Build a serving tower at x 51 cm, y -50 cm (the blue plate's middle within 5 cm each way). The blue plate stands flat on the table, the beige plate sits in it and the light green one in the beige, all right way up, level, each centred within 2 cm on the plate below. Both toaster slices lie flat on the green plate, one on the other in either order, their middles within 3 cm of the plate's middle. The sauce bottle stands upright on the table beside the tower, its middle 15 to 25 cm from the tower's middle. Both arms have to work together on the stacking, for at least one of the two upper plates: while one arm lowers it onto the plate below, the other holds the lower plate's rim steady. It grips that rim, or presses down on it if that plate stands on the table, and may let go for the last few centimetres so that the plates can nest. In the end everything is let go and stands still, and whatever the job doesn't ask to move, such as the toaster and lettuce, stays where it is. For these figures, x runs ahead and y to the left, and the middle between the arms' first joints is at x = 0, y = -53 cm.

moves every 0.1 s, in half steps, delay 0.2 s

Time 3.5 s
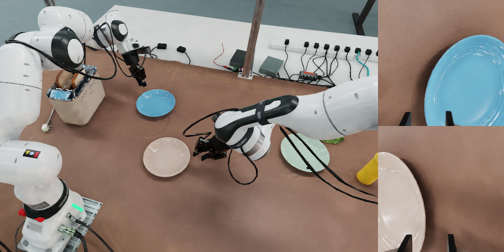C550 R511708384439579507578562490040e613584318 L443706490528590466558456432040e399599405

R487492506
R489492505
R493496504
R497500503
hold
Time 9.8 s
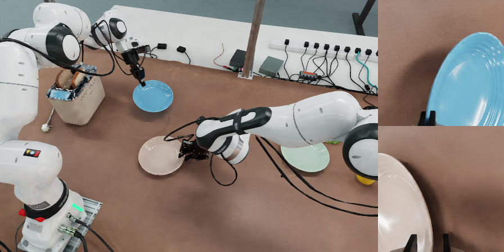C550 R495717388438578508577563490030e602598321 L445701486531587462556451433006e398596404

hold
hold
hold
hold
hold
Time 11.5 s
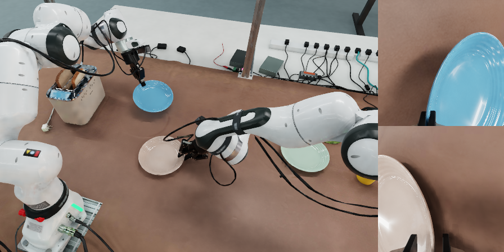C550 R494717389437577509576564491030e602599321 L445702486531587462556451433006e398596404

hold
R501500498498500499470
R503500497498500499470
R504500499499500498471
R504500501499500498487
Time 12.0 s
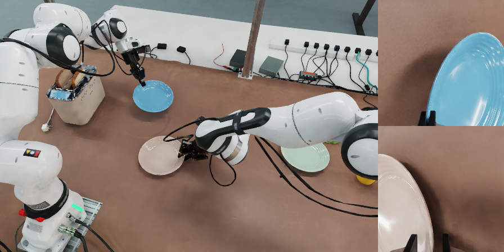C550 R494717388437577508576564491013e602599321 L445702486531587462556451433006e398596404

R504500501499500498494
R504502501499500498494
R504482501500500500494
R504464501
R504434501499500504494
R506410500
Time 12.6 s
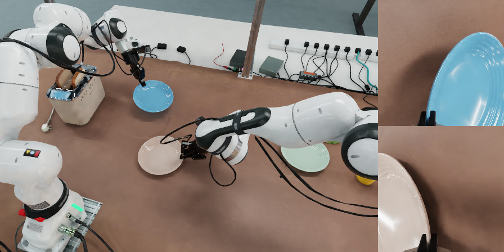C550 R494716388437577508576564491006e602597321 L445702486531587462556451433006e398596404

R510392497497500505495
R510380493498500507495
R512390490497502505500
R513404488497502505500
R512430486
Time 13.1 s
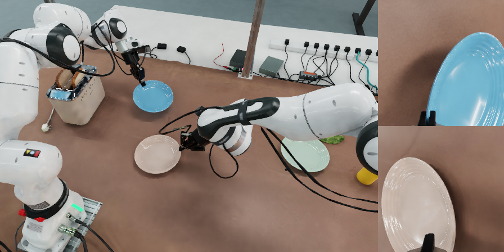C550 R493699390433574509574567493000e605590318 L445702486531587462556451433006e398596404

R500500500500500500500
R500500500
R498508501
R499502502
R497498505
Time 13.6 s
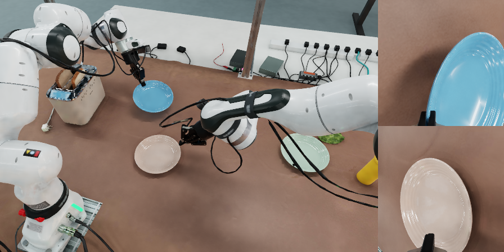C550 R494694389433574509573568493000e607585315 L445702486531587462556451433006e398596404

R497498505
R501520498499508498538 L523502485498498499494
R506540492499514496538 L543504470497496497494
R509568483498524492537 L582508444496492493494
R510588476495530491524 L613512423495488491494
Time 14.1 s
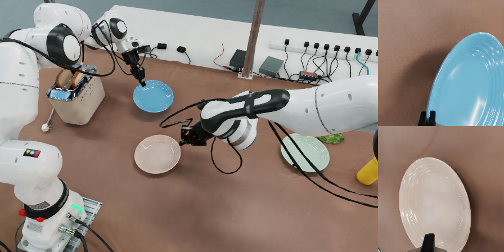C550 R494695389433574509574567492013e606586316 L446702485531587462557451434006e399596403

R500586479496528493511 L640512404494482487494
R490576486498524494500 L650506389494480485494
R480558502499516496500 L652500380492478486494
R472546512500512500500 L648496379492478486494
R468534524501508502492 L643496378492478488494
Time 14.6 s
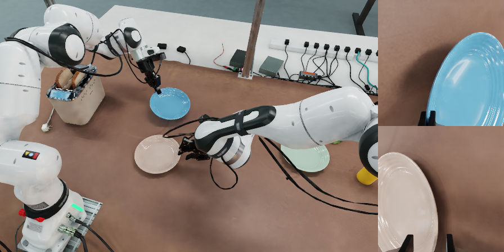C550 R496710383439578515576563481037e602591316 L472706472537584460558446440006e405593401

R465530529503508503492 L642498381492478488494
R467528531503508503493 L640500381492476488494
R469526528502506501500 L639500384492476488494
R476518526502506501500 L635502387493476490494
R480510523502506501500 L630500390493478490494
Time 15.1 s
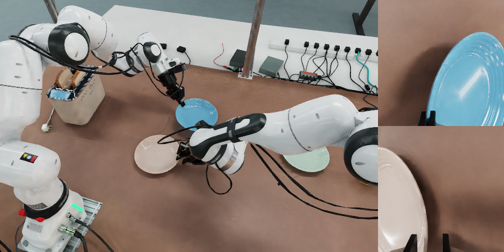C550 R492716384440578516575562480030e598596317 L502709452547579460560438449006e412589397

R483502520 L614500406495478491494
R487500519 L599500418495480491494
R489500518502504501494 L568506440496484493494
R488502516502504501494 L546514457496486495494
R489502514502504501494 L520528477497488497494
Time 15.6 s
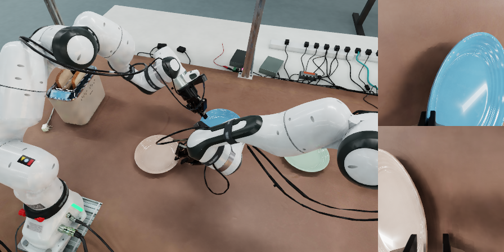C550 R491717385440578516575563479030e597598317 L525709434554575462561434456006e420589394

R493504511 L507540489497488497494
R495504506 L503542495497490497494
R499502502 L503538497499492496494
L506522498498492494494
L507508502500494494494
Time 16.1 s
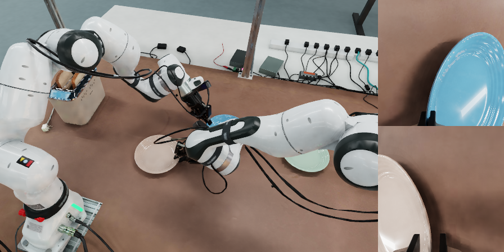C550 R490718387439577518574563478024e596599318 L527716431554575462563434459006e422592394

L509498503502494493494
L509496503502494493494
L509496503502494493494
L509496502500496494494
L506498498501496496494
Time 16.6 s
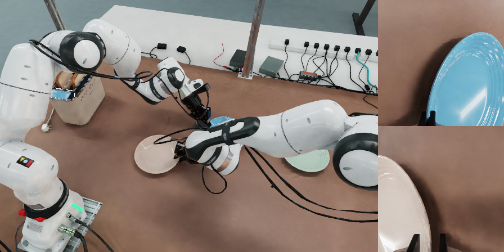C550 R490717387439577519574563478024e596600318 L527718432555575463563434460006e422593395

hold
hold
L494500495
L494500495
L493498498
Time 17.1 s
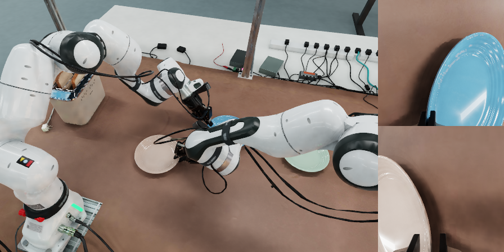C550 R490717387439577519574563478024e596600318 L529717432557574464562433460006e422593395

L495496497
L496496499
L498496499
L498496499
L498496499
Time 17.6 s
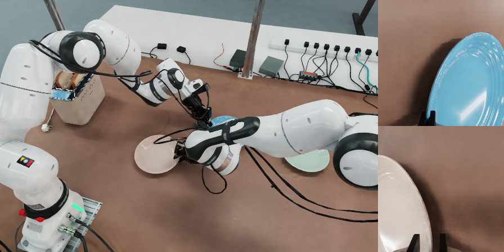C550 R490717387439577519574564478024e596600318 L528718432557574464562432461006e422593395

L498496499
L498498499
L498498499
L498498499
L498496499
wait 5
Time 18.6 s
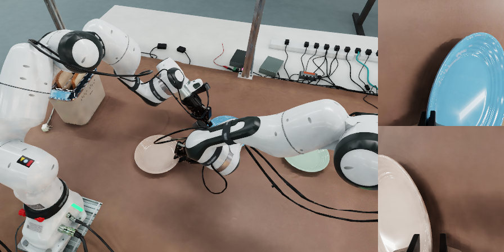C550 R490717387439577518574563478024e596599318 L528717431557574464562433460006e422593395

hold
R496504501500498500495
R494506502500498500495
R494506502500500500495
R496506501
R496506501500500500481
